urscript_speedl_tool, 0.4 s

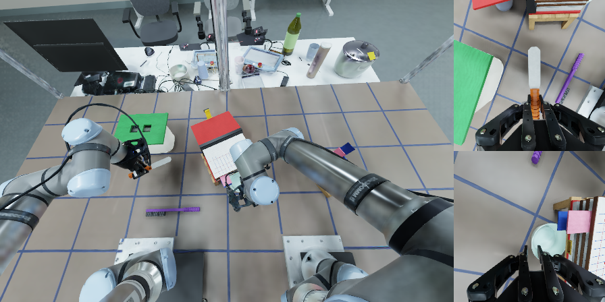R 55 729 135, -8 98 19, -42 -20 88, 26. L -386 631 210, 0 100 0, 43 0 -90, 21. Camera 810, -4 91 42, 100 5 0

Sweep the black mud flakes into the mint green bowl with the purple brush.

speedl(in_tool([0.170, 0.030, -0.127, 0.04, 0.05, 0.12]), a=5) # right
rq_move(178) # right
speedl(in_tool([0.000, 0.000, 0.000, 0.00, 0.00, 0.00]), a=5) # left
rq_move(255) # left
